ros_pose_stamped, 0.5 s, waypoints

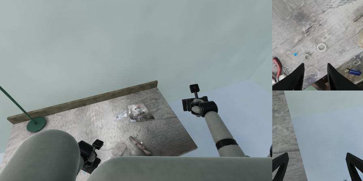R 582 -278 220, 71 -13 -69, 3 -98 21, 89. L 262 283 84, 1 2 -100, -36 -93 -2, 35. Base. Camera 65 60 848, 70 0 -71, 1 -100 1
right_pose: {position: {x: 0.5821, y: -0.2779, z: 0.2198}, orientation: {x: 0.918, y: 0.054, z: 0.382, w: 0.091}}
right_gripper: {position: 0.0893}
left_pose: {position: {x: 0.2619, y: 0.2825, z: 0.0836}, orientation: {x: -0.984, y: 0.181, z: -0.004, w: 0.009}}
left_gripper: {position: 0.0354}
base: {forward: 0.0000, left: 0.0000, turn_left: 0.000}

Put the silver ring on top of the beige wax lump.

left_pose: {position: {x: 0.2468, y: 0.3114, z: 0.0788}, orientation: {x: -0.995, y: 0.104, z: -0.003, w: 0.006}}
left_gripper: {position: 0.0363}
base: {forward: -0.0001, left: 0.0002, turn_left: 0.001}
